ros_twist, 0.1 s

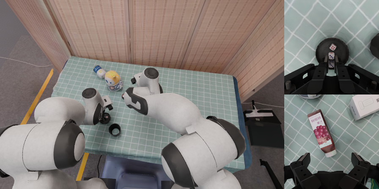R 542 15 138, 13 16 -98, 49 -87 -8, 85. L 430 259 46, 0 0 -100, -83 -55 0, 12. Camera 63 7 1041, 48 -1 -88, 3 -100 2

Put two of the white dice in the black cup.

right_twist: {linear: {x: 0.000, y: 0.000, z: 0.000}, angular: {x: 0.00, y: 0.00, z: 0.00}}
right_gripper: {position: 0.085}
left_twist: {linear: {x: -0.039, y: -0.047, z: 0.208}, angular: {x: 0.00, y: 0.00, z: 0.00}}
left_gripper: {position: 0.000}
